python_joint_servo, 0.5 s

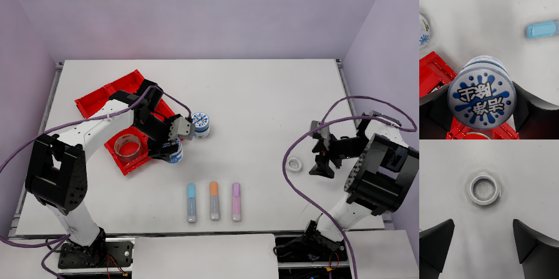R joints -30 96 60 -68 -45 -108, 256 -348 64, 22 69 -68, 95 -31 -1, 75. L joints -25 100 76 -55 34 68, 290 95 99, -7 -58 -81, -99 13 0, 66. Camera -180 -4 953, 50 -2 -86, -3 -100 1
right.servo_j([-0.532, 1.676, 1.044, -1.193, -0.791, -1.890])
right.gripper.move(0.075)
left.servo_j([-0.443, 1.739, 1.322, -0.955, 0.593, 1.190])
left.gripper.move(0.066)

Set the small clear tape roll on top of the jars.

right.servo_j([-0.532, 1.676, 1.044, -1.192, -0.791, -1.890])
right.gripper.move(0.074)
left.servo_j([-0.505, 1.881, 1.655, -0.926, 0.474, 0.752])
left.gripper.move(0.024)
